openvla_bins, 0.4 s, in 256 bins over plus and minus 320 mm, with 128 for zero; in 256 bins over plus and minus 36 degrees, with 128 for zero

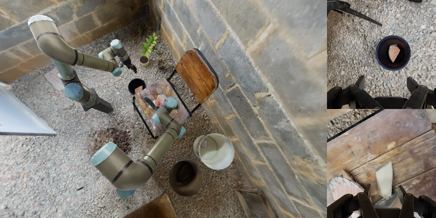R 17 8 1155, -10 16 98, 6 99 -15, 58. L -289 -362 1300, 21 38 90, -76 -52 40, 87. Camera 1620, -1 -19 -98

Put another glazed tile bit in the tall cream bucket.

132 129 135 127 133 117 171 128 128 128 128 128 128 255
